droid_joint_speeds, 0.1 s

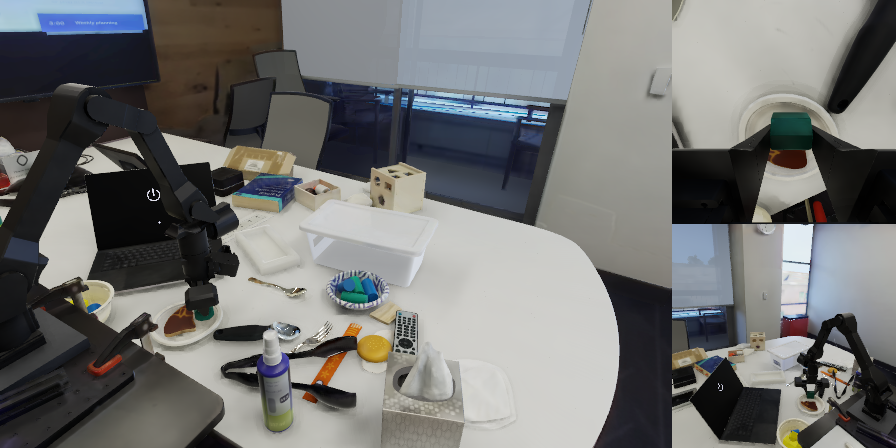R joints -3 130 59 -19 0 36, 326 -18 46, 0 0 -100, -64 -77 0, 37. Camera -146 -633 616, 77 45 -45, 51 -86 0

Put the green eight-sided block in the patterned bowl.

[0.00, -0.18, 0.01, -0.19, 0.00, 0.01, 0.62]
